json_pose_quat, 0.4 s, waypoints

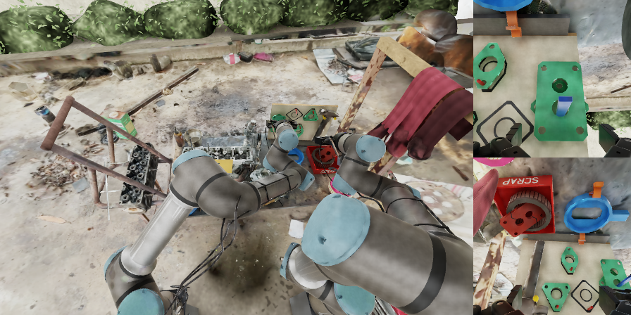R 558 -419 271, 77 -7 -64, 9 100 0, 88. L 767 -258 213, 89 -14 -43, 16 99 0, 88. Camera -43 26 924, 63 -4 -77, -8 -100 -2
{"right": {"position": [0.558, -0.419, 0.271], "rotation": [0.424, 0.041, 0.904, -0.020], "gripper": 0.088}, "left": {"position": [0.767, -0.258, 0.213], "rotation": [0.532, 0.068, 0.843, -0.043], "gripper": 0.088}}

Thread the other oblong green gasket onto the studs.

{"right": {"rotation": [0.424, 0.040, 0.905, -0.020], "gripper": 0.087}, "left": {"position": [0.792, -0.261, 0.201], "rotation": [0.532, 0.068, 0.843, -0.042]}}
